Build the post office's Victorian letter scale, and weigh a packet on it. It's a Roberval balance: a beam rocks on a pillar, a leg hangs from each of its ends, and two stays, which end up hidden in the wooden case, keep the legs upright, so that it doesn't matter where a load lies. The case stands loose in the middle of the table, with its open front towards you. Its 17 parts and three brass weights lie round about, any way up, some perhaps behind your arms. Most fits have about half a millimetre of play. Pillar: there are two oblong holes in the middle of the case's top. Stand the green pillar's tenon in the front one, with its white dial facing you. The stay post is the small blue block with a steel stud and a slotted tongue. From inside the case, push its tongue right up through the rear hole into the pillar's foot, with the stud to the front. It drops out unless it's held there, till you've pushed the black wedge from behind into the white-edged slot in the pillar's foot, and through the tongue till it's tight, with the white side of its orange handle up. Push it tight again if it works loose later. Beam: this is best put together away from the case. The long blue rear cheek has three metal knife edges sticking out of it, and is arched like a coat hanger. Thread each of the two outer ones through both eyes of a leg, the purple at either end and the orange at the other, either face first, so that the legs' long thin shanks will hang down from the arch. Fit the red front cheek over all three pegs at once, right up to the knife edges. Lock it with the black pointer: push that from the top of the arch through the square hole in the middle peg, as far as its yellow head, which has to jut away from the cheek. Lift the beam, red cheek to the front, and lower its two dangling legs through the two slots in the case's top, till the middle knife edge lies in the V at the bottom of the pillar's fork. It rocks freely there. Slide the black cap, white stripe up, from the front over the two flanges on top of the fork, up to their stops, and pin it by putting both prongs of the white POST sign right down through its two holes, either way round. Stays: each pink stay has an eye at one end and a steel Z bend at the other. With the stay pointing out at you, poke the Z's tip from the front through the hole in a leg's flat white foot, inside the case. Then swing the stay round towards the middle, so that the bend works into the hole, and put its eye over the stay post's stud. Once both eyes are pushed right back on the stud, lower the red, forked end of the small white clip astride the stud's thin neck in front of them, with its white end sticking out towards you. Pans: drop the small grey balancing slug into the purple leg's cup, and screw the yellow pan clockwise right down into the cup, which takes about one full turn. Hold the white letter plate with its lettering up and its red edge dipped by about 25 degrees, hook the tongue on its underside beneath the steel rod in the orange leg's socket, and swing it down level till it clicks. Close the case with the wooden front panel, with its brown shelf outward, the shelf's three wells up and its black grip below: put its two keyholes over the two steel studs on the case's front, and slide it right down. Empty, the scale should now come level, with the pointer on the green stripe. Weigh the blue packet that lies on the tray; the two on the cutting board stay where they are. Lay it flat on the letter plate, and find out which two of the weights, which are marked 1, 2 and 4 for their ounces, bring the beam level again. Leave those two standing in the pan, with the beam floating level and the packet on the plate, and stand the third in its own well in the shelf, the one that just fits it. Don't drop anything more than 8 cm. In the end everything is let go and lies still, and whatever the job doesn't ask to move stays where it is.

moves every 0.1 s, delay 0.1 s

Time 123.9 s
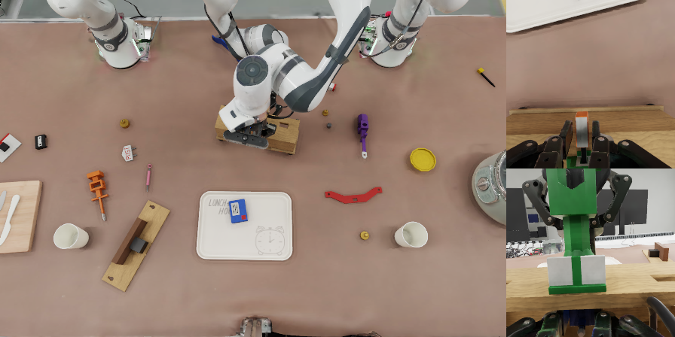C569 R501739377478511403403500523026e440639453 L498727364500600503403499523022e585615432

L495505483
L494507483
L493508483
L494509483
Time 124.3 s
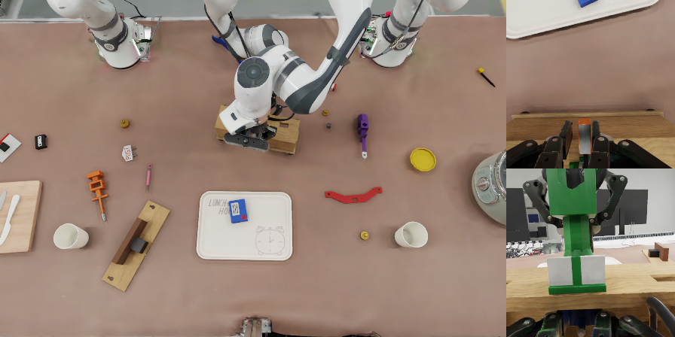C569 R501739377478511403403500523026e440639453 L498727361499600502402499522022e584616431

L494509484
L494508484
L495507487
L496506490
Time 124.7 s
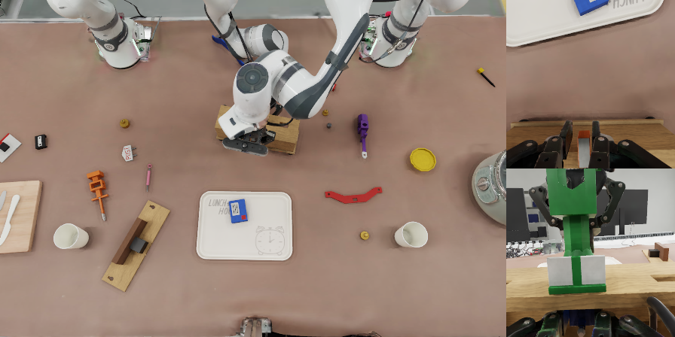C569 R501739377478511403403500522026e440639453 L497728358499600501402498522022e583618430

L497506493
L498505495
L498505496
L498505496
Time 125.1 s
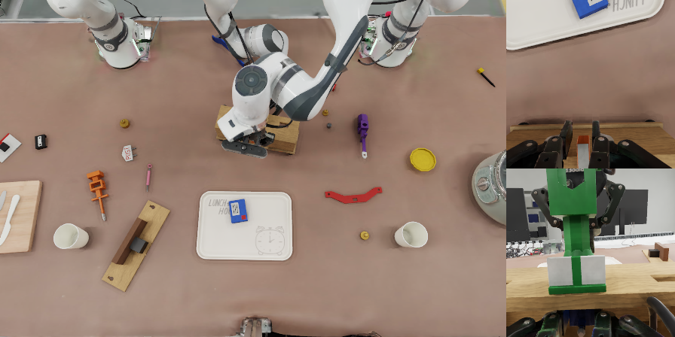C569 R501739377478511403403500522026e440639453 L496728357499600501402498522022e583619429

L498505496
L498505496
L498505495
L498504496
L499503497
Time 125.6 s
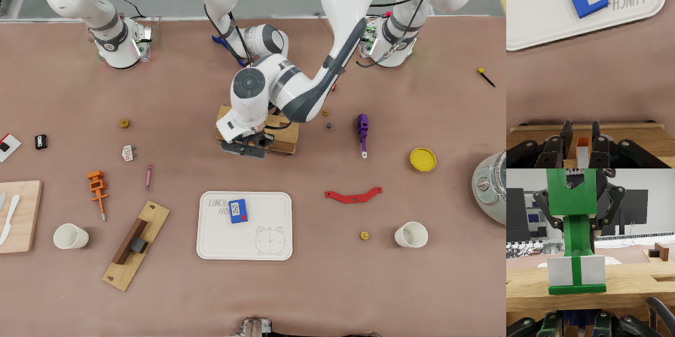C569 R501739377478511403403500522026e440639453 L496729357500600502403499523022e582620429

hold
hold
L501497501
L501497501
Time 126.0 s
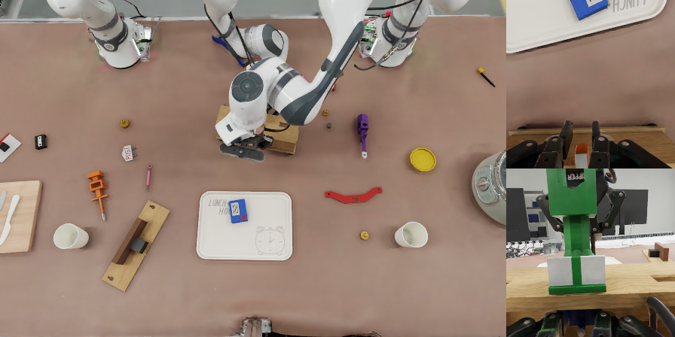C569 R501739377478512403403500522026e440639453 L496730356500600502403500523022e581621428

L501498502
L501498502
L502499502
L502499502
L502499502
L502499502
L502499502500500500478
L502499502500500500478
L502499502500500500478
L502499502500500500494
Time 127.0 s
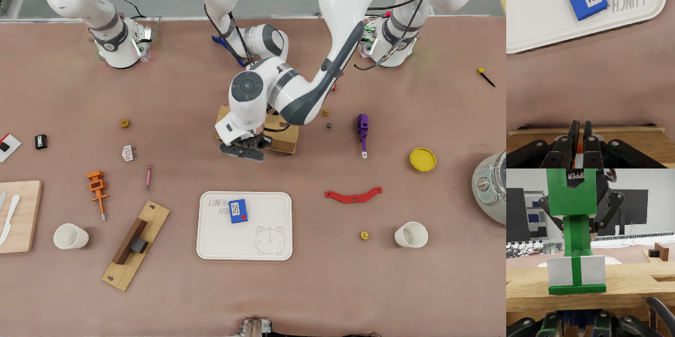C569 R501739377478512403403500522026e440639453 L496730356500600502403500523003e581621428

L502499502
L502499502
L502499502
L502499502
L502499502
L501499502
L501498501
hold
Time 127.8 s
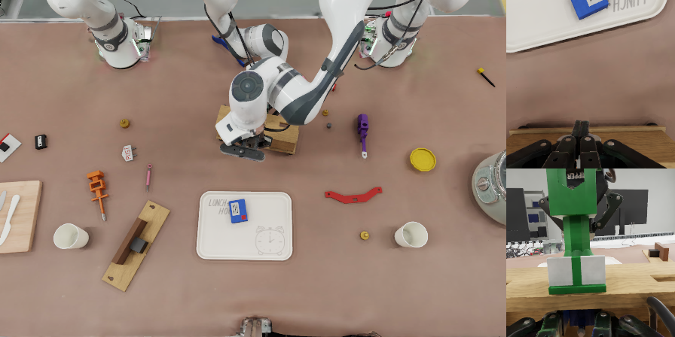C569 R501739377478511403403500522026e440639453 L496730356500600502403500523000e581621428

hold
L500500503
L501500506
L501500508
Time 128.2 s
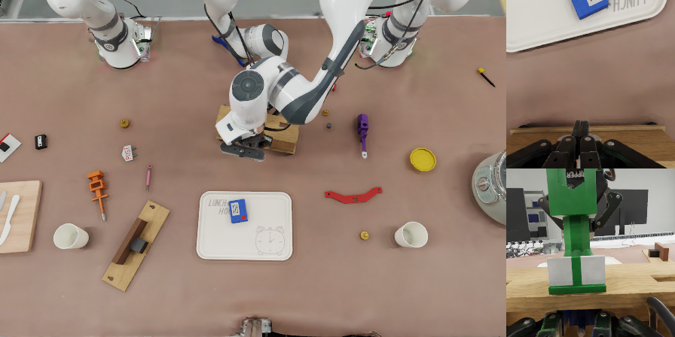C569 R501739377478511403403500522026e440639453 L496729356500600503403500523000e582621428

L501499510
L500499510
L499499510
L498500509
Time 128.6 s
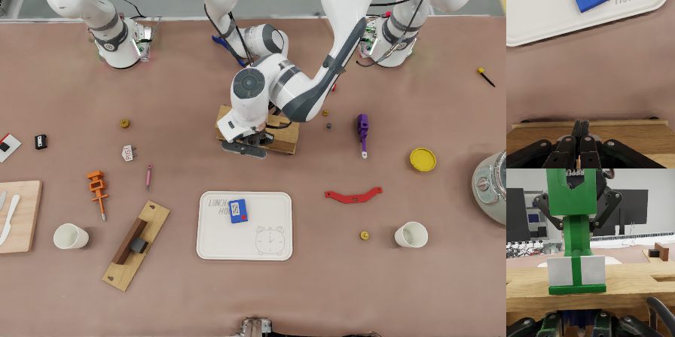C569 R501739377478511403403500522026e440639453 L497729358501600503403500523000e582619429

R499501498 L498500508
R499501498 L498501507
R499501496 L498501508
R499500495 L498501509
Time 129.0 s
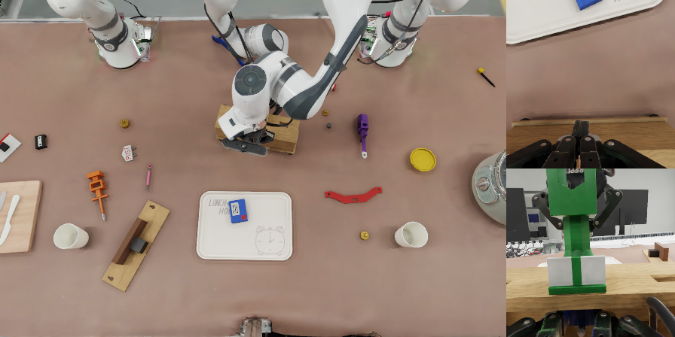C569 R501739377478511403403500522026e440639453 L498729359500600503403500524000e583618430

R499500494 L499501510
R499500494 L499501511
R498500493 L499501511
R498500493 L499501511
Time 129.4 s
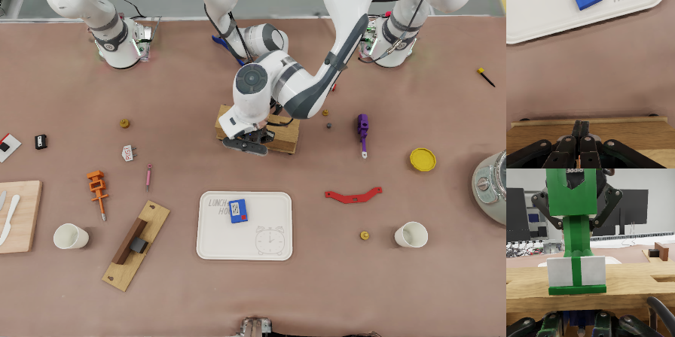C569 R501739377478512403403500522026e440639453 L498729360500600502403499524000e583618430

R498500493 L499501511
R498500493 L498501510
R498500493 L498501510
R499500494 L497501507
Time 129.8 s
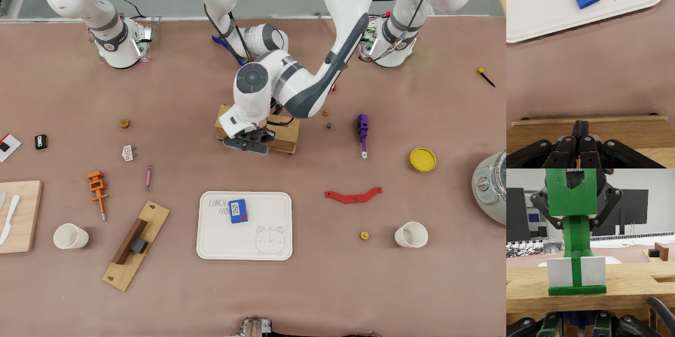C569 R501739377478512403403500522026e440639453 L498729360500600502403499524000e583617430

R499500496 L497501505
R499500497 L497501504
R500500498 L497501502
R500500499 L496501501
L496501500
L496501498
L495501497
L495501495
L494501493
L494502493
L494502494
L494502495
L494503496
L494503496
L494503496
L494503496
L494503496
L494503496
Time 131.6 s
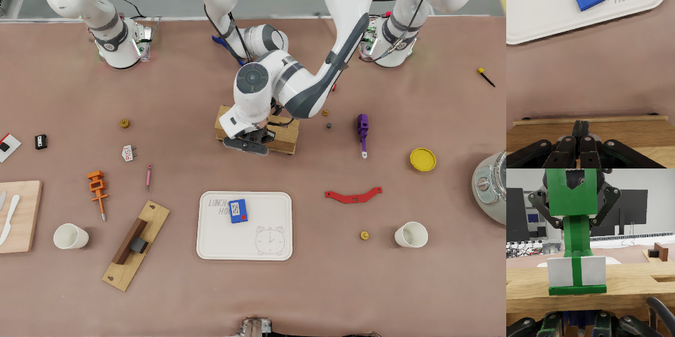C569 R501739377477511403403500523026e440639452 L498729359500600502403499524000e583617430

L494503496
L495503496
L497502497
L498501499
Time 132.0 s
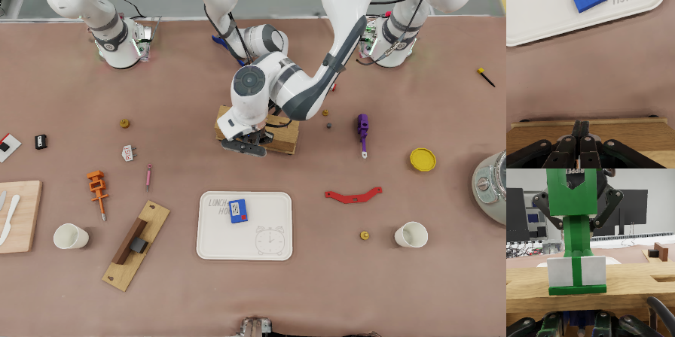C569 R501739377477511403403500523026e440639452 L497729359500600502403500524000e582619430

hold
hold
L501498501
L501498501
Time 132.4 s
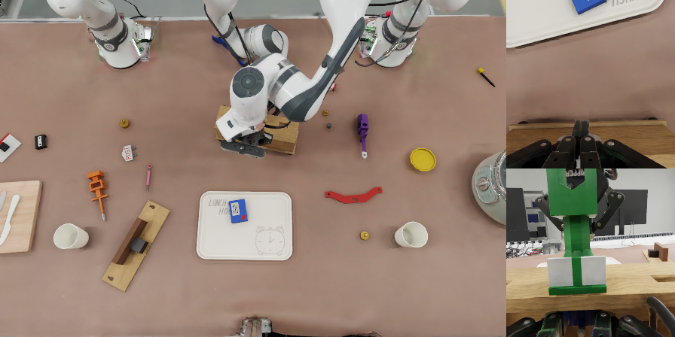C569 R501739377477511403403500523026e440639452 L496730358500600502403500523000e582620429

L501499501
L501499502
L501499502
L501499502
L501499502
L501493501501500500540
L501487500501500500540
L500482499500500500540
L500478499500500501531
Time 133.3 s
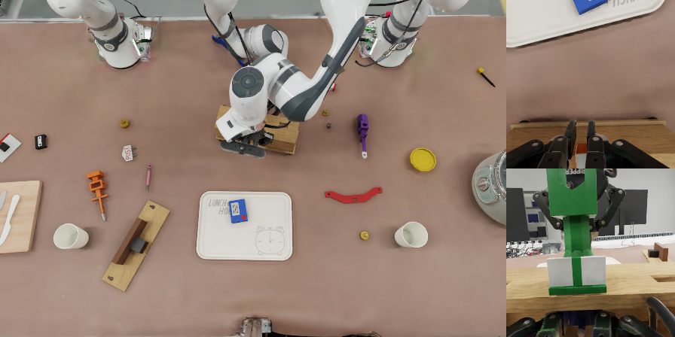C569 R501739377477511403403500523026e440639452 L496728358501600503403500523025e582619429

L501479500500500501519
L502480501500500500506
L503486502
L503490502
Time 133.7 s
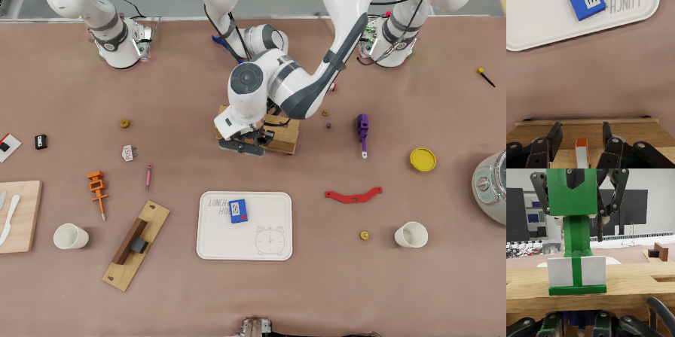C569 R501739377478511403403500523026e440639453 L496723357500600503403500523044e582619429

L503494502
L503496502
L503496502
L503496502
L503496502
L503496502
L503496502
L503496502
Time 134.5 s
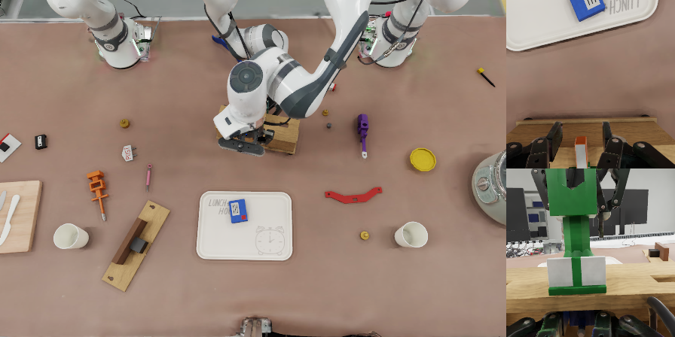C569 R501739377478512403403500522026e440639453 L496723357500600503403500523044e583619429

L503498502
L503499502
L503501502
L503502502
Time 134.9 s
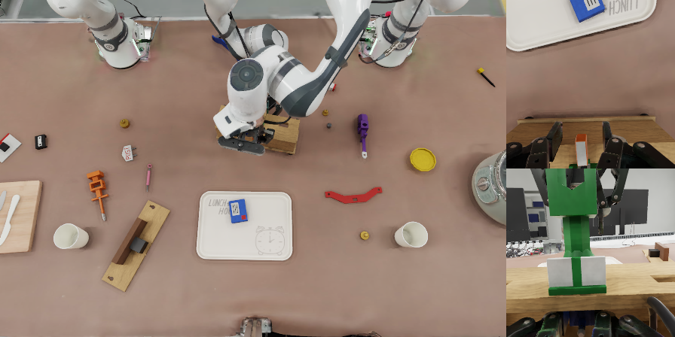C569 R501739377478512403403500522026e440639453 L496721357500600503403500523044e583618430

L503502502
L503502502
L503502502
L502501501
hold
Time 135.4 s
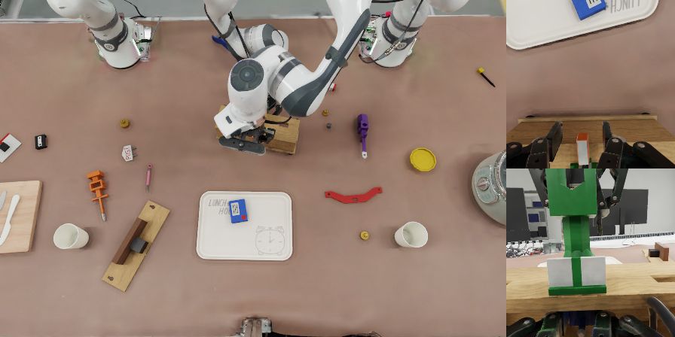C569 R501739377478512403403500522026e440639453 L496722358501600503403500523044e583618430

hold
hold
hold
hold
R499501500
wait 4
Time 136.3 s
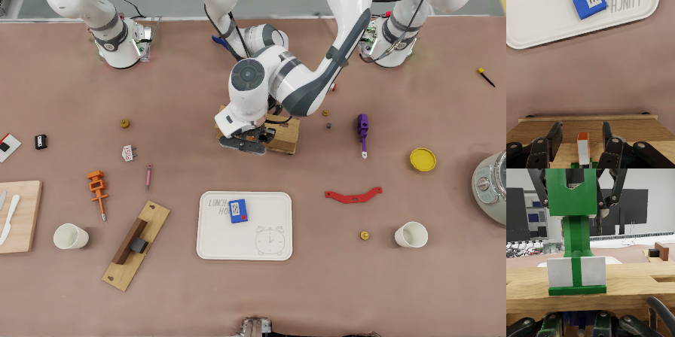C569 R501739377478512403403500522026e440639453 L496722358500600503403500523044e583618430

R499501500499500500514
R499501500499500500509
R499501500499500500509
R500504501
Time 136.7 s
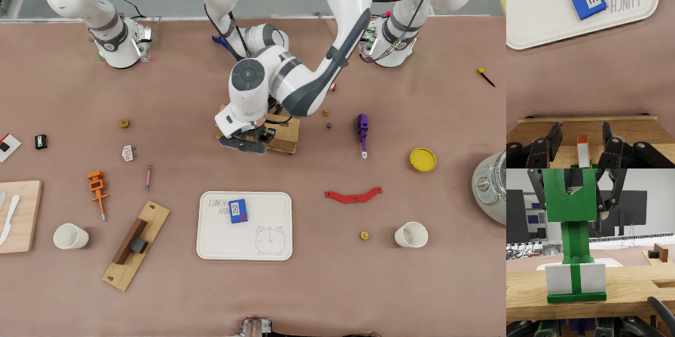C569 R501738377477510403403501523034e440639453 L496722358500600503403500523044e583618430

R499507500
R499509501
R499509501
R499509501
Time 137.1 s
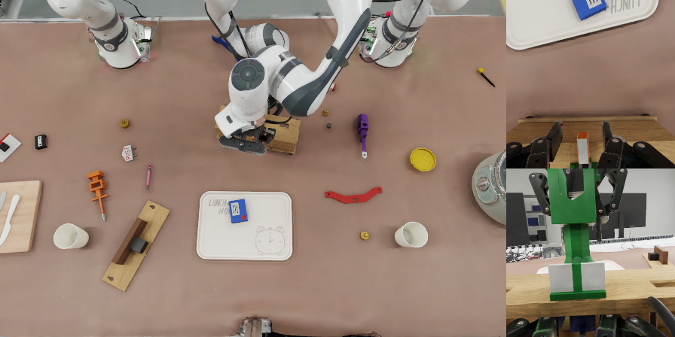C569 R501737377477509403403501523035e440639453 L496722357500600503403500523044e583618430

R499509501
R499509501
R499509501
R499509501
R499509501
R499509501
R498509500
R498508499
R498507498
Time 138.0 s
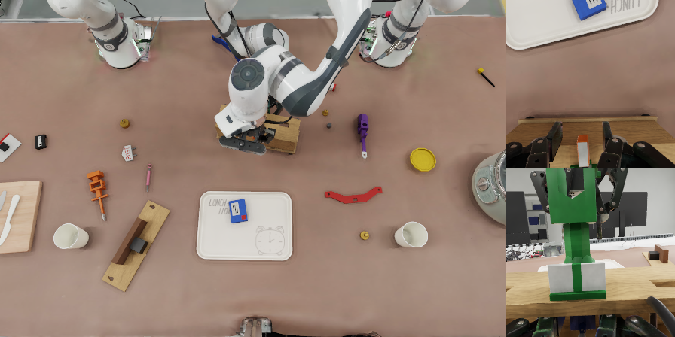C569 R502738378478510403403501522035e440639454 L496722357500600503403500523044e583618430

R498506497
R497506497
R497506497
R497506497
R497506497
R497506496
R497506496
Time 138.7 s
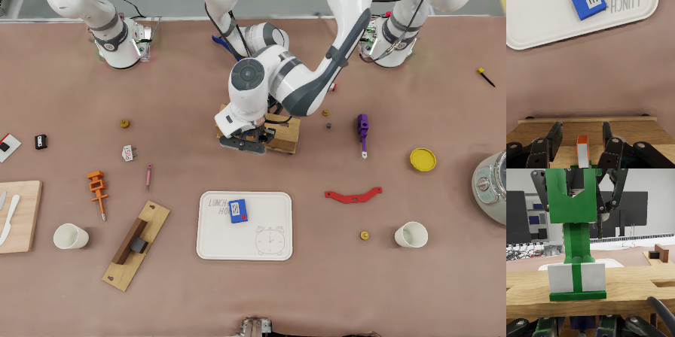C569 R502738378478510403403500522035e440639454 L496722358500600503403500523044e583618430

R498505496
R498504496
R498503496
R498503496
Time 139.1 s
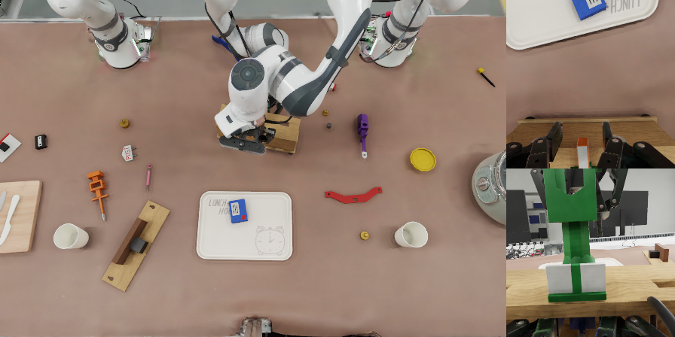C569 R501739378478511403402500522035e440640454 L496722358500600503403500523044e583618430

R498503496
R498503496
R498503496
R498503496
R498503496
R499503497
R500502499
R501502501
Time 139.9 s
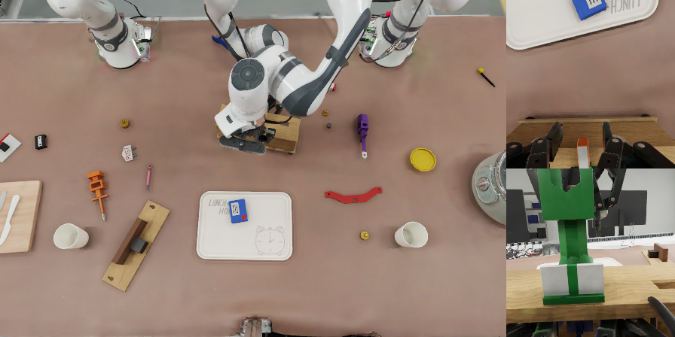C569 R501739377477511403403500523035e440640453 L496722357500600502403500523044e583618430

R501501502
R502501502
R502501502
R502501502
R502501502
R502501502
R502501502
R502501502
R503502507500499500525 L500500500500500500488
R504502512500499500525 L500500500500500500488
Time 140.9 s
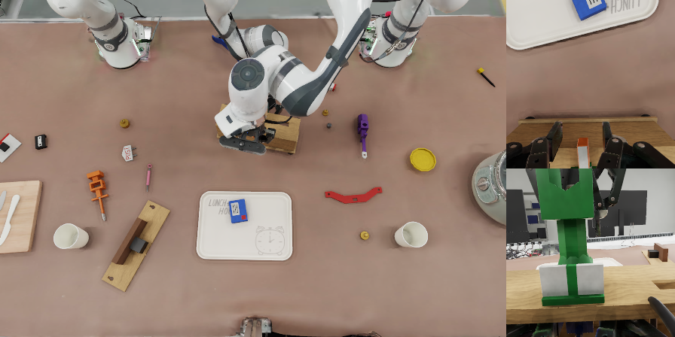C569 R501739376477511403403500523035e440640453 L496722357500600502403500523044e583618430

R505502518501500500524 L500500500500500500488
R505502524501500500512
R506503531
R506503535
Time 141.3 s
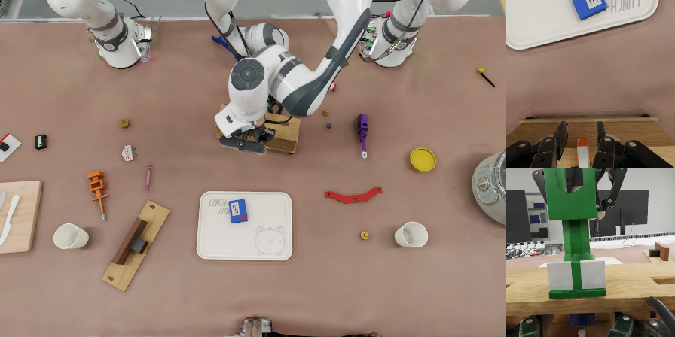C569 R502739380479511403402501521060e441640454 L496722357500600502403500523032e583617430

R504503538502501501500 L500496499
R500504538503501502500 L499492497
R494502540508500503500 L500486498500501501500
R489499541512498505500 L500480498499502501500
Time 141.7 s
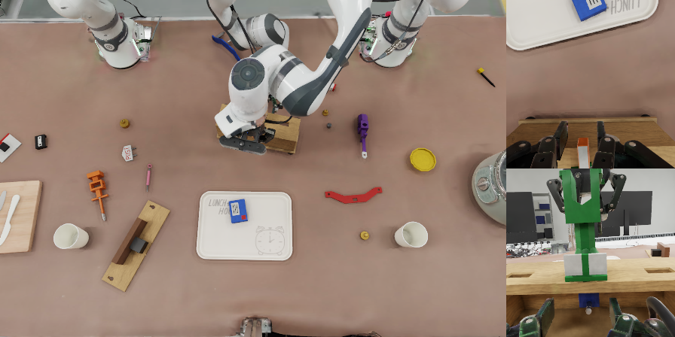C569 R505739388481511402402501519060e441639457 L496721357500600502403500523032e584617430

R482494545517496507500 L503475504497505503500
R478487548521493509500 L507471510495508504500
R473483549525492510500 L511467519492511506500
R469481549526491510500 L515465526490514507500
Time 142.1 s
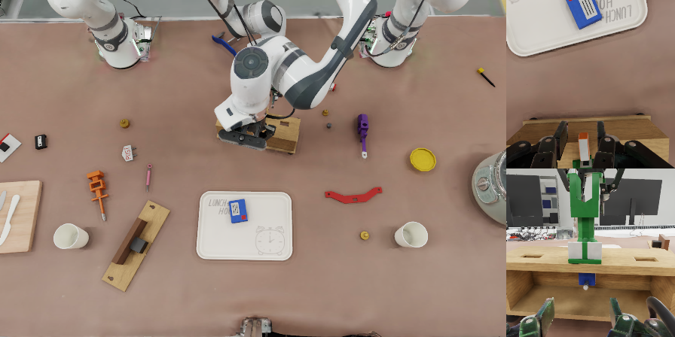C569 R505739400486522403401495513060e437632459 L496714357497600498403498526032e587613433

R467481547526490510500 L518462532489516508500
R467483546525490510500 L521461535488517509500
R470488535520493509500 L519470529491514507500
R472490534519493508500 L520471528491514507500
